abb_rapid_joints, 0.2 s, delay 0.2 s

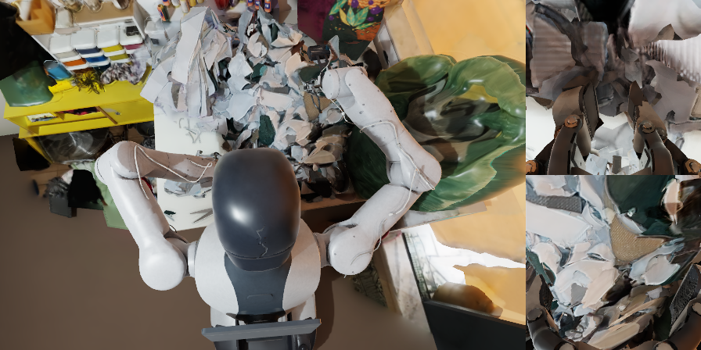R joints 30 -41 1 -88 1 33 76, 564 -249 364, 57 9 -81, 13 -99 -2, 121. L joints 148 67 -121 -115 8 17 -9, 396 70 46, 39 -40 -83, -92 -22 -32, 25. Camera -16 -18 1176, 30 -2 -95, -7 -100 -1
T_ROB_R: MoveAbsJ [29.7,-40.8,1.4,-88.3,1.4,33.2,75.7], vmax, fine, tool0;
T_ROB_R: g_MoveTo 120.6;
T_ROB_L: MoveAbsJ [148.1,67.3,-121.2,-115.1,7.8,16.8,-9.2], vmax, fine, tool0;
T_ROB_L: g_MoveTo 24.5;

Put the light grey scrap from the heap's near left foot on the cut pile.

T_ROB_L: MoveAbsJ [148.1,67.3,-121.3,-115.0,7.7,16.7,-9.2], vmax, fine, tool0;
T_ROB_L: g_MoveTo 0.0;
